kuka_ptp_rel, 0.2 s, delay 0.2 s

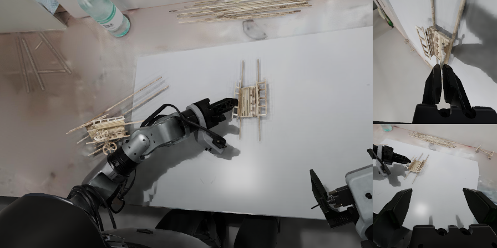R joints 10 -38 -68 -50 14 74 85, 175 -275 179, 74 33 -58, 40 -92 -1, 82. L joints -45 21 -42 4 76 -20 -34, 312 -77 38, 50 -67 -55, 4 66 -75, 4. Camera 145 -187 685, 16 31 -94, 7 -95 -30

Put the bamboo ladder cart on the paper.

L: PTP_REL {A1 0.00, A2 -0.08, A3 0.00, A4 0.00, A5 0.16, A6 0.00, A7 -0.06}
L: GRIP(25.2)
